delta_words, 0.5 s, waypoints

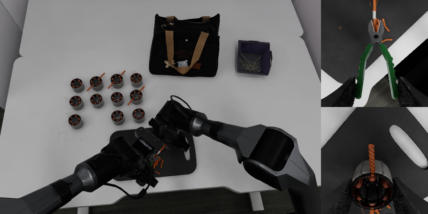R 14 845 287, -2 100 2, 78 2 -63, 46. L -71 765 178, 7 99 10, 77 1 -64, 48. Camera 897, -1 90 44, 100 1 0

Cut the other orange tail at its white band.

R right 1 down 22 near 4 tipnear 1 cw 1 close 45 L close 1
